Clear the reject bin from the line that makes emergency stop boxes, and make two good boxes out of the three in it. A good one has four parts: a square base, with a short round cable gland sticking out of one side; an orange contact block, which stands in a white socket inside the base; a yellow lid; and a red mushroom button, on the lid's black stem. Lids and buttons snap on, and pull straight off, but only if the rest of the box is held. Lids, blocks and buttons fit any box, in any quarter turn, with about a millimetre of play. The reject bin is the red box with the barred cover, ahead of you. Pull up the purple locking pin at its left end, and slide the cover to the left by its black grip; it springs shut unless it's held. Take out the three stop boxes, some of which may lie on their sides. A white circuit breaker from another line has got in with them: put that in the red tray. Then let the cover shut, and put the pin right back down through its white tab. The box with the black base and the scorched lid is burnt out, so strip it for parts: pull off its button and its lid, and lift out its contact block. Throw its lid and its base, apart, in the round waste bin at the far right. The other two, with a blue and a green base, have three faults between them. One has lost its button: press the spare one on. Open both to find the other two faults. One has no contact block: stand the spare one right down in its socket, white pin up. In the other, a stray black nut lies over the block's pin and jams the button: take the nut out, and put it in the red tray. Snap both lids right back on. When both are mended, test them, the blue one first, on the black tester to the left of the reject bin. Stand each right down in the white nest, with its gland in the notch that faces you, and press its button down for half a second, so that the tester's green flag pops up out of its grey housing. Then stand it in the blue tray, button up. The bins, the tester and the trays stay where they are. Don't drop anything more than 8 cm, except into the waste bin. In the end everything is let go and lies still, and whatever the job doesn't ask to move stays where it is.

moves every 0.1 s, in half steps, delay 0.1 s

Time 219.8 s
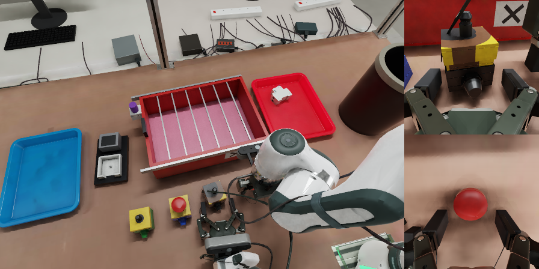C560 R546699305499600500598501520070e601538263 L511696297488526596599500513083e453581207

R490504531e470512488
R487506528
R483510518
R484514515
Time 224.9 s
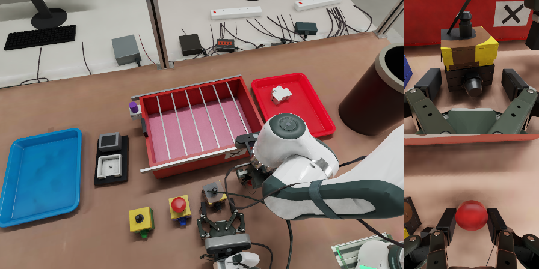C560 R543690311498600501598502522046e604536259 L511696297488526596599500513083e453581207

R472394522499506496490
R463394524499506496490
R457398524499508494490
R441404523502508492490
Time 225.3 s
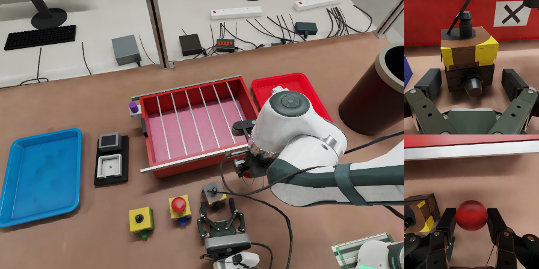C560 R538676313496600499598504520046e614533259 L511696297488526596599500513083e453581207

R431408522504508493490
R421422518504506491490
R419436513504506491490
R439460512505506489490
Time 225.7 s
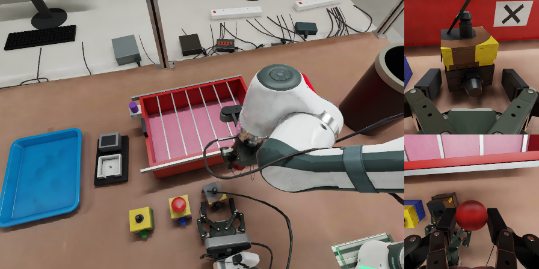C560 R527662315495600498598506518046e615532259 L511696297488526596599500513083e453581207

R434478509505508489490
R425488504505510489490
R411494501503510488490e396532470
R400496496503510488490e387538466
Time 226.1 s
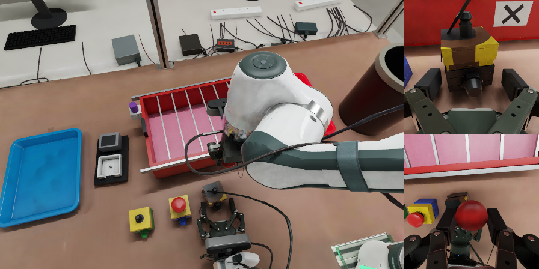C560 R518656314494600498598506517046e612533258 L511696297488526596599500513083e453581207

R396500497505510489490
R395502499507508487490
R400506498507510487490
R401508494507510489490
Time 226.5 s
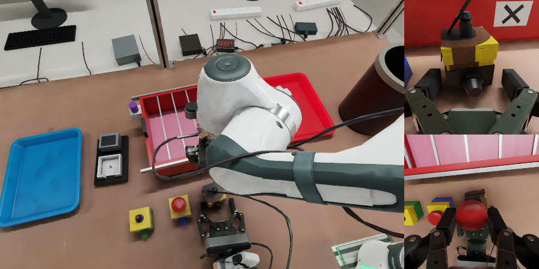C560 R504655310495600498599505515046e601537255 L511696297488526596599500513083e453581207

R400512488504510491490
R401514484504510491490
R401518482504510491490e402568470
R401520482504510491490e404572470
